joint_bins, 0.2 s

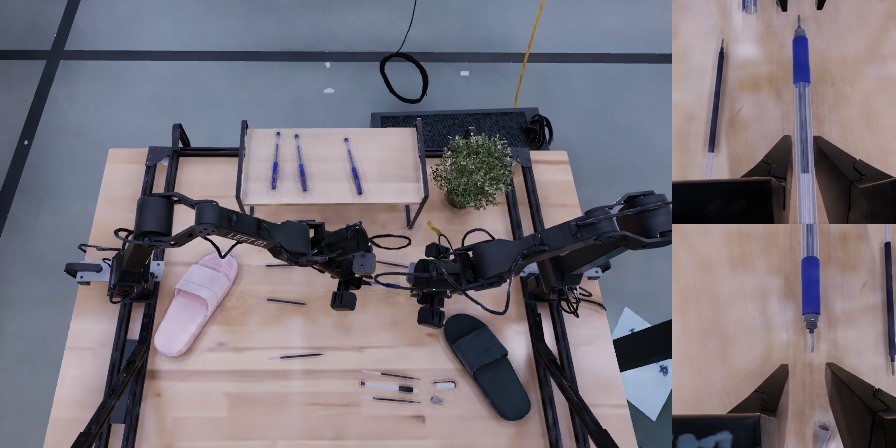R joints 7 82 37 -22 8 16, -13 -164 49, 9 41 -91, 98 -18 1, 18. L joints 5 120 75 -7 9 11, 9 -58 49, -11 -62 -77, -98 18 -1, 9. Camera -300 20 1051, 41 -1 -91, 0 -100 1

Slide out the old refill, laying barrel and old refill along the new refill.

125 134 130 133 127 125 60 128 128 128 128 128 128 0
